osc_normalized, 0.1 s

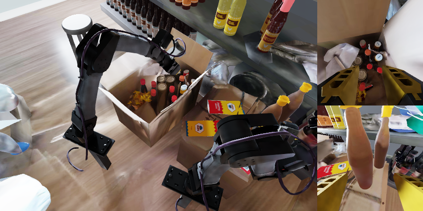R 291 -437 451, 98 2 -21, 2 -100 1, 93. L 485 40 412, 51 -37 -77, -57 -82 2, 45. Camera -202 -189 1094, 53 24 -82, 42 -91 0

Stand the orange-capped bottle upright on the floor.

[-0.023, 0.001, 0.076, -0.003, 0.028, -0.021, -1.00, 0.007, -0.008, -0.080, 0.000, 0.003, -0.001, 0.05]
